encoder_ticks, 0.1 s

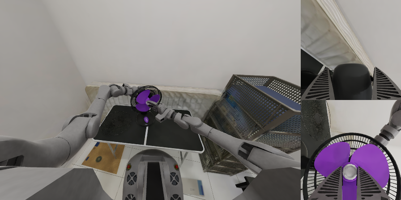R joints -53 -39 -47 -85 -63 14 -15, 473 38 308, 66 75 -8, -6 16 98, 41. L joints 34 14 3 -59 -84 50 20, 646 111 319, 70 -51 -50, 18 -55 81, 119. Base. Camera -108 24 811, 78 0 -62, 0 -100 0
1449,1609,1516,1084,1332,2202,1872,41,2434,2211,2085,1371,1097,2619,2272,119,0,0,2048

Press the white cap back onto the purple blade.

1440,1600,1518,1073,1334,2199,1870,30,2434,2211,2085,1371,1097,2619,2272,120,0,0,2048
